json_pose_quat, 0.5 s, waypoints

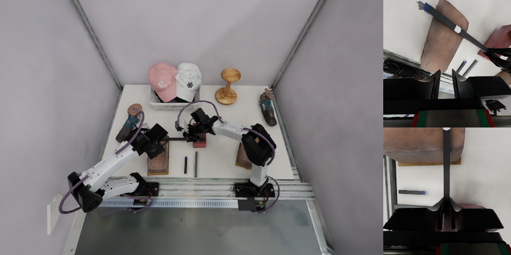R 268 54 78, -3 71 -71, 100 4 0, 14. L 156 198 154, 40 7 -91, 52 -84 16, 27. Camera -178 15 964, 51 2 -86, 1 -100 -1
{"right": {"position": [0.268, 0.054, 0.078], "rotation": [0.277, -0.641, -0.665, -0.265], "gripper": 0.014}, "left": {"position": [0.156, 0.198, 0.154], "rotation": [0.022, 0.937, 0.280, 0.207], "gripper": 0.027}}

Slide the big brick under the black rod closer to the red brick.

{"right": {"position": [0.267, 0.054, 0.078], "rotation": [0.277, -0.642, -0.664, -0.264], "gripper": 0.000}, "left": {"position": [0.160, 0.233, 0.149], "rotation": [0.048, 0.887, 0.450, 0.094], "gripper": 0.042}}
